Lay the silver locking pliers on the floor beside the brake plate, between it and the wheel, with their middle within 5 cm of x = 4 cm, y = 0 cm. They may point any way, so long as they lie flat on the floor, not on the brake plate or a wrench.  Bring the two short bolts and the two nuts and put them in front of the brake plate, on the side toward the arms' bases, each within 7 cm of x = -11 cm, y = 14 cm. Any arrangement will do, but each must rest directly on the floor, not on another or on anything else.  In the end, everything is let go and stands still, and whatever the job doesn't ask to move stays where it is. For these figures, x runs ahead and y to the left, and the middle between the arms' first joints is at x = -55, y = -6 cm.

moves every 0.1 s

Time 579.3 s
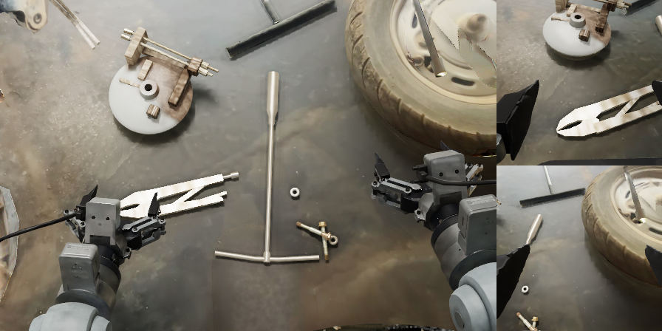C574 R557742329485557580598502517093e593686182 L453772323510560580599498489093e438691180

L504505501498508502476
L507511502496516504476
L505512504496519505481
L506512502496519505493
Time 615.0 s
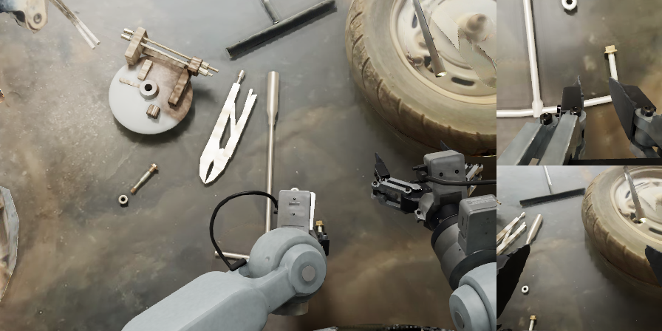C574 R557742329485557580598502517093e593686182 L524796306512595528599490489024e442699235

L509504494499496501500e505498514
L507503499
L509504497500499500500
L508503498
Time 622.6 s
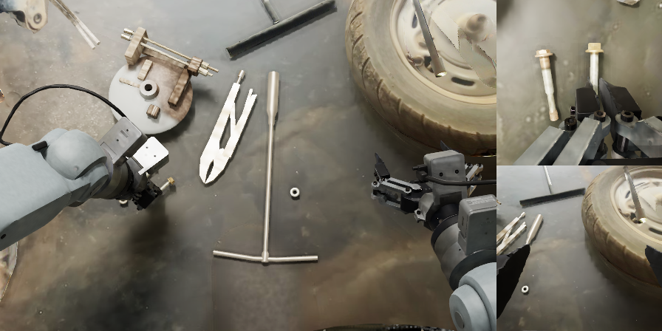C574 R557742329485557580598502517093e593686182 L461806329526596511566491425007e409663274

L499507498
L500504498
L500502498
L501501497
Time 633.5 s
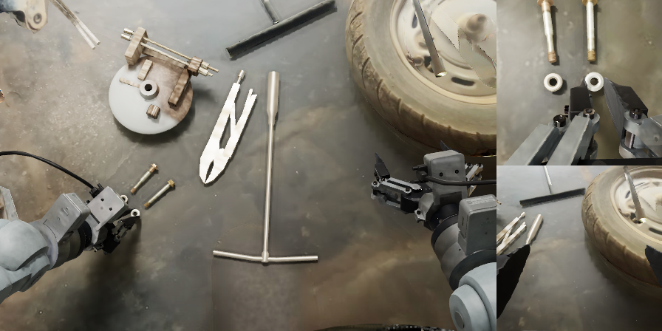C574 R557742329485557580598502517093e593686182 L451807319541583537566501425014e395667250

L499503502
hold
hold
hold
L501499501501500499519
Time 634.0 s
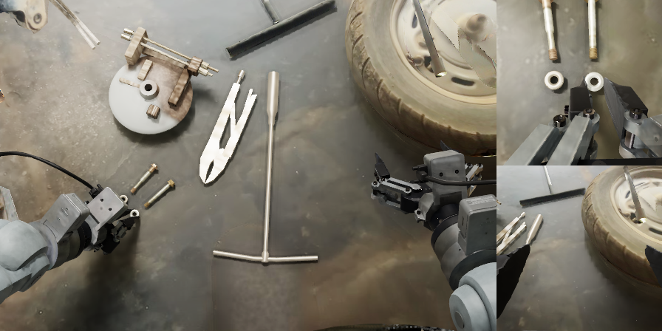C574 R557742329485557580598502517093e593686182 L451807319541583537566501425015e395668250

L500499501501500499519
L499488500500500500516
L498476500500500500506
L499459501
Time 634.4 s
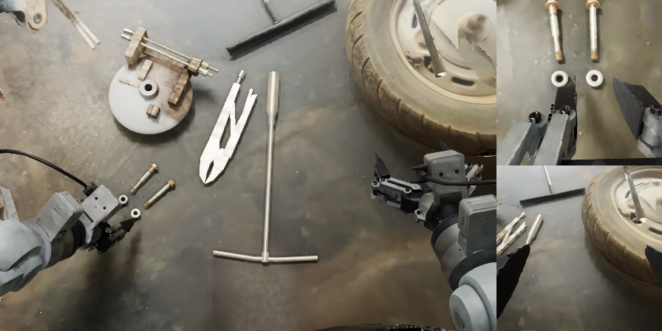C574 R557742329485557580598502517093e593686182 L450803319541583537566501425031e392665249

L501450498
L501451497
L503457496
L504476497
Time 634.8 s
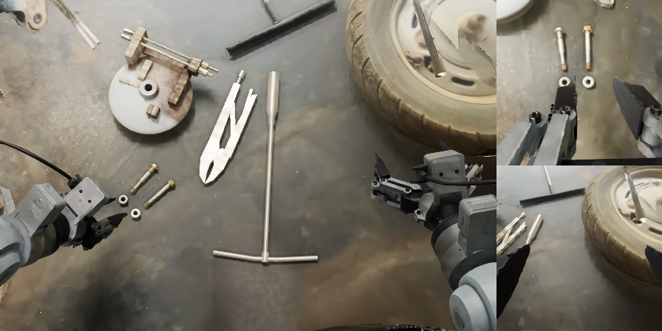C574 R557742329485557580598502517093e593686182 L448785318541583538566501425031e382653244

L504490500
L503498500
hold
hold
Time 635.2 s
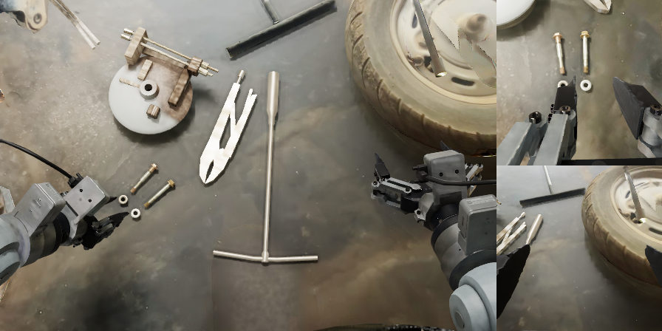C574 R557742329485557580598502517093e593686182 L449784317542583538566501425031e381651244

hold
hold
hold
hold
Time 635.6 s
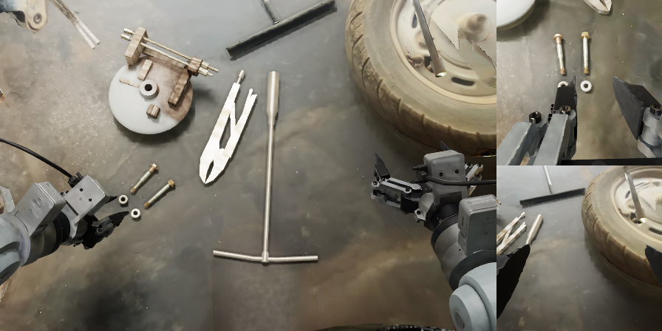C574 R557742329485557580598502517093e593686182 L449783318541583538566501425031e381651244

hold
hold
hold
hold
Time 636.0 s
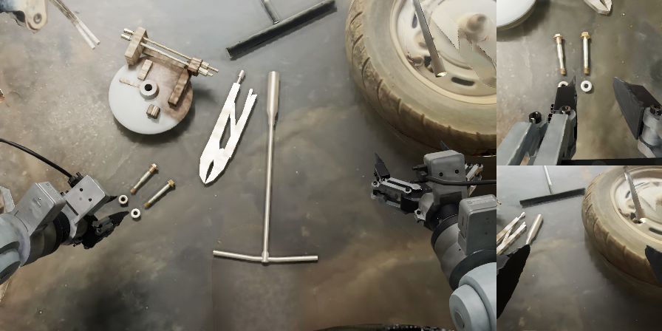C574 R557742329485557580598502517093e593686182 L449783318541583538566501425031e381651244

hold
hold
hold
hold
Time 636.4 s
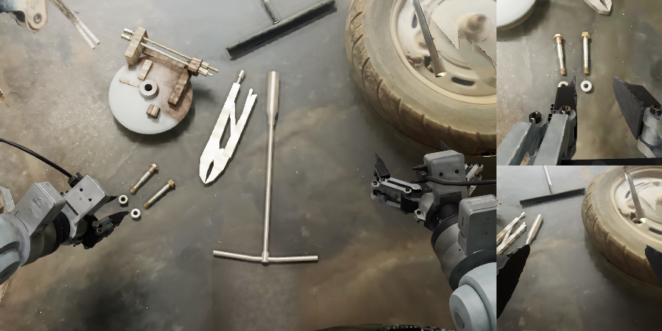C574 R557742329485557580598502517093e593686182 L449783318541583538566501425031e381651244

done
